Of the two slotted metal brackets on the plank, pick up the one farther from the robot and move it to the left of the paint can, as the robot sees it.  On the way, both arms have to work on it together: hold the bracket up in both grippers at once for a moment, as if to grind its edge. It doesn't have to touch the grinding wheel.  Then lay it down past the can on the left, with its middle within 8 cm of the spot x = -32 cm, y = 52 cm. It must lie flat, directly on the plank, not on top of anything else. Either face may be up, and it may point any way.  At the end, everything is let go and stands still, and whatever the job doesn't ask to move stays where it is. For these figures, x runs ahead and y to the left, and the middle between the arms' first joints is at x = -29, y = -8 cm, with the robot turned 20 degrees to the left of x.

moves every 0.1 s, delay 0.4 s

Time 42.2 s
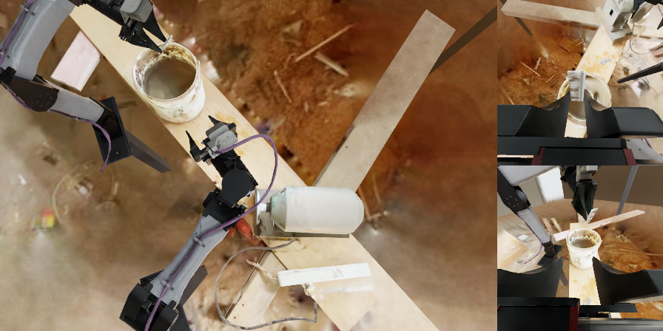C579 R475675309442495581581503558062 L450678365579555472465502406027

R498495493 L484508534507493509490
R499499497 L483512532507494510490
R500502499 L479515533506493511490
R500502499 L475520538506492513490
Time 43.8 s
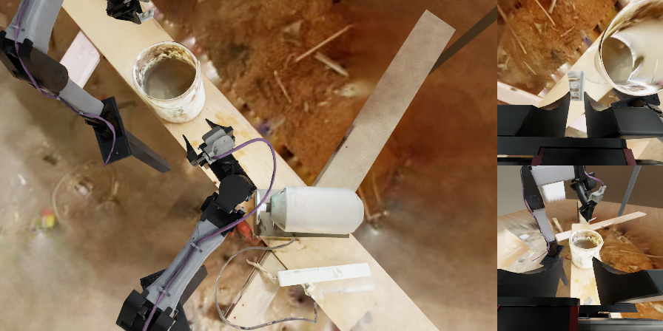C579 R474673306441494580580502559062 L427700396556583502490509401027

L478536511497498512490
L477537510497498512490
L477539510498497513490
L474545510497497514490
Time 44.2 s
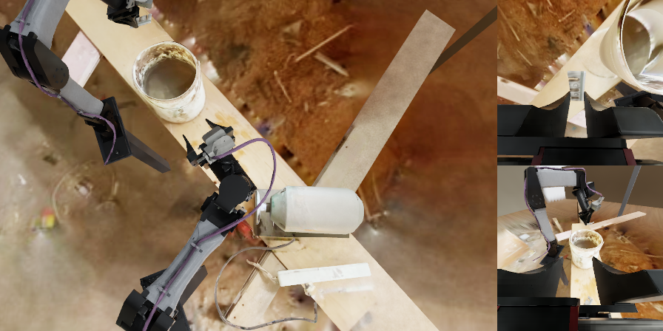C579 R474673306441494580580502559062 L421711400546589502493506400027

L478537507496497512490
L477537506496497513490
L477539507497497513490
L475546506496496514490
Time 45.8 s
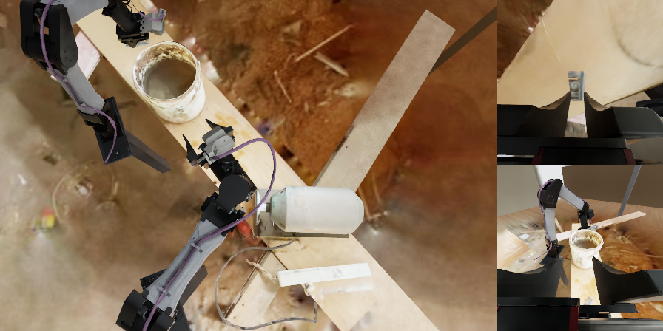C579 R474673306441494580580502559062 L404748407515599502504501400027

L494517497497499508490
L494515497497499507490
L494512497497499506490
L494510497497499505490
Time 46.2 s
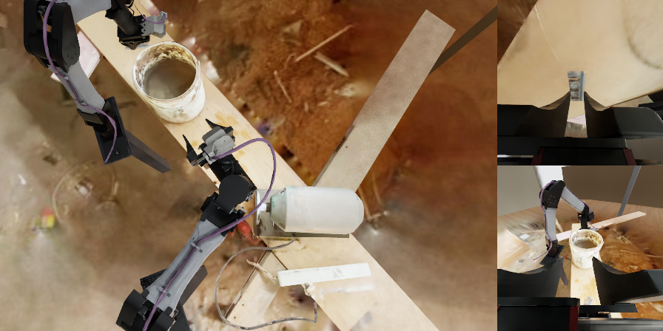C579 R474673306441494580580502559062 L403752407511599501506501400027

L494510497497499505490
L495510497497499505490
L495510497497500505490
L495510497497500505490
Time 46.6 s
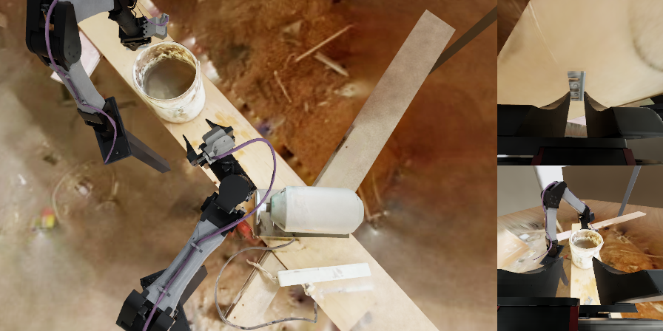C579 R474673306441494580580502559062 L403753407509600501507501400027

L495510497497500505490
L495510497497500505490
L495510497497500504490
L495510497497500504490
L495510497497499504490
L495510497497499504490
L495509497497500504527
L495509497497500503527
L495509497497500503523
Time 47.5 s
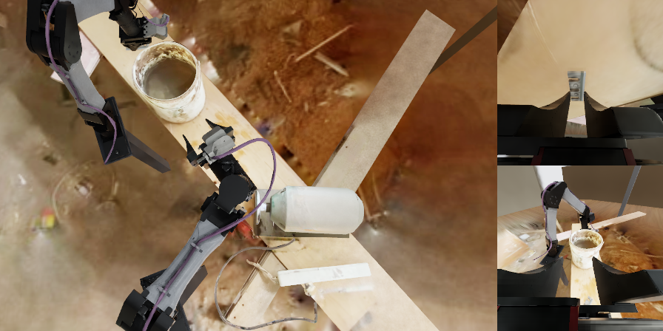C579 R474673306441494580580502559062 L403753407508600501507501400027

L496508496497500502500
L496508496497500502500
L496508496497500502500
L496508496497500502500
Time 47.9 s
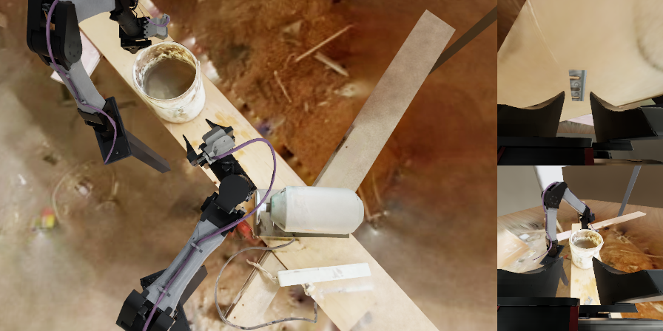C579 R474673306441494580580502559062 L403753408507600502507501400053

L497496500501500501507
L499483504506500500507
L500469507511500498500
L500456510516499497500
L501451512517499496500
L500457510515499497500
L500472506510499498500
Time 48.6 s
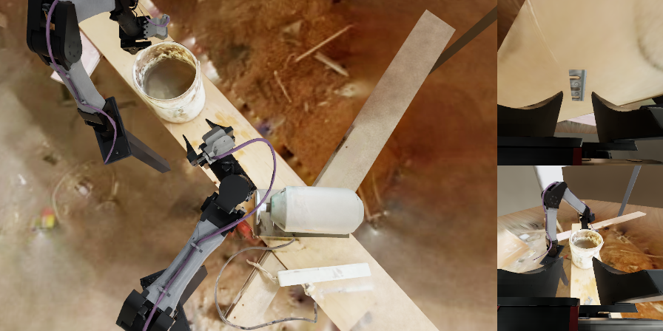C579 R474673306441494580580502559062 L403752408507600503507502400059

L499482504506499499500
L499486503504499500500
L499488503504500500500
L499488503504499500500
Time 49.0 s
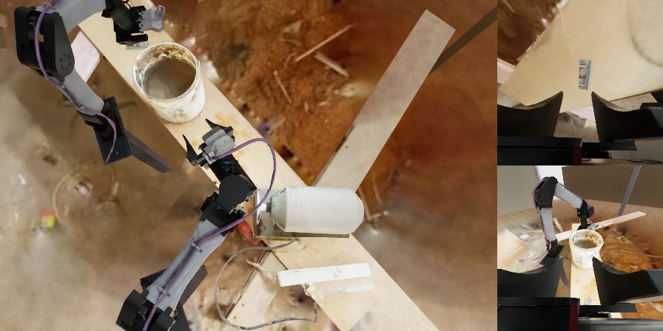C579 R474673306441494580580502559062 L403741410511598517507516402059

L499488503504499500500
L499488503504499500500
L499488503504499500500
L498488503504499500500
L499488503504499499500
L499491502503500499500
L500494502
L500495502
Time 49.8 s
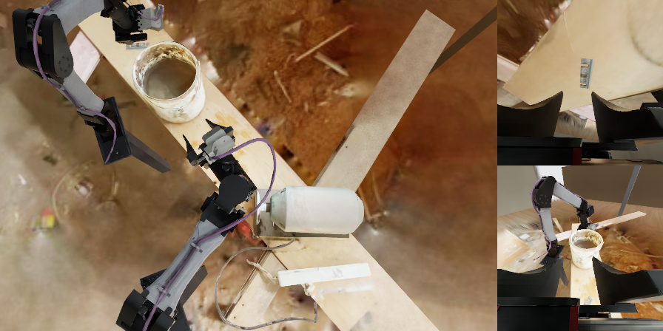C579 R474673306441494580580502559062 L403740411511598518507517402059

L500495502
L500495502
L500495501
L500495501
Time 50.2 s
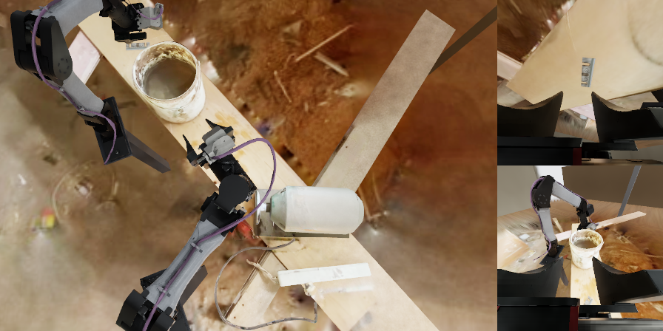C579 R474673306441494580580502559062 L403739411511597519507519402059

L500495501
L500497501
L500498501
L500498501
L500498501
L500498501
L500498501
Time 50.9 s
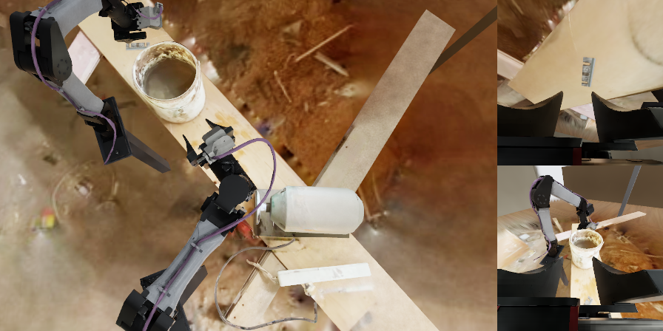C579 R474673306441494580580502559062 L403739411511597520507519402059

L500498501
L500498501
L500498501
hold
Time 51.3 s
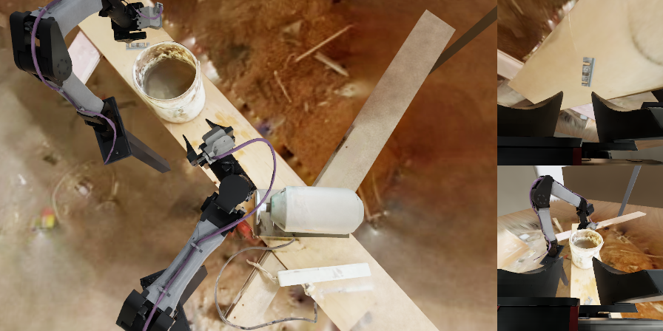C579 R474673306441494580580502559062 L403739411511597520507519402059

hold
hold
hold
hold
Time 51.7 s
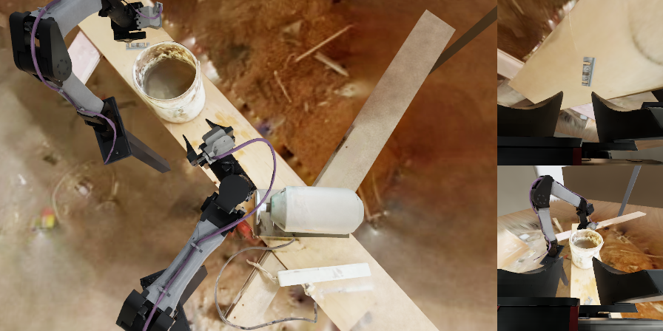C579 R474673306441494580580502559062 L403738411511597520507519402059

hold
hold
hold
hold
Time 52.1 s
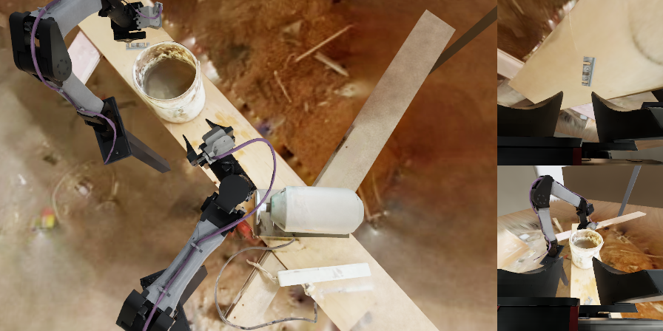C579 R474673306441494580580502559062 L403738411511597520507519402059

done
